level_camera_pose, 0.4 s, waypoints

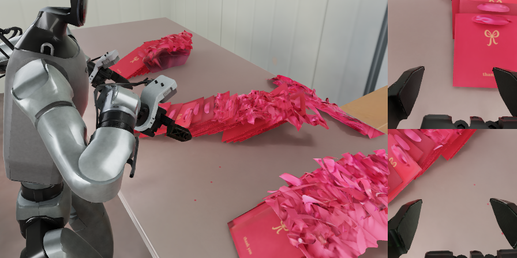R -40 412 683, 60 62 51, 65 -1 -76, 82. L -197 464 971, 82 56 -11, -13 -1 -99, 82. Camera 522, 0 52 86, 100 0 0
R490603421560562551565499424082 L451616493582556489487499401082

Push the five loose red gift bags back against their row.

R485610428555568548566498425082 L446621486582556487485499401082
